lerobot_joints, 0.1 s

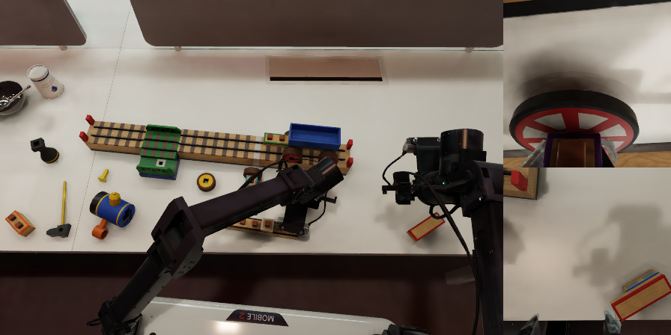R joints -2 81 82 -70 -3 -7, 315 -309 202, 34 2 -94, 8 -100 1, 38. L joints -53 133 115 -53 -17 141, 355 -91 45, 37 -8 -93, 19 98 -1, 31. Camera 15 5 878, 43 4 -90, 8 -100 0
{"right_j1.pos": -2.2, "right_j2.pos": 80.7, "right_j3.pos": 82.3, "right_j4.pos": -69.6, "right_j5.pos": -2.7, "right_j6.pos": -6.8, "right_grip.pos": 43, "left_j1.pos": -53.4, "left_j2.pos": 132.8, "left_j3.pos": 114.5, "left_j4.pos": -52.9, "left_j5.pos": -17.2, "left_j6.pos": 140.8, "left_grip.pos": 35}

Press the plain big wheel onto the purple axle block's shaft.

{"right_j1.pos": -2.2, "right_j2.pos": 80.7, "right_j3.pos": 82.3, "right_j4.pos": -69.6, "right_j5.pos": -2.7, "right_j6.pos": -6.8, "right_grip.pos": 43, "left_j1.pos": -53.4, "left_j2.pos": 133.2, "left_j3.pos": 113.5, "left_j4.pos": -52.0, "left_j5.pos": -18.0, "left_j6.pos": 140.7, "left_grip.pos": 0}
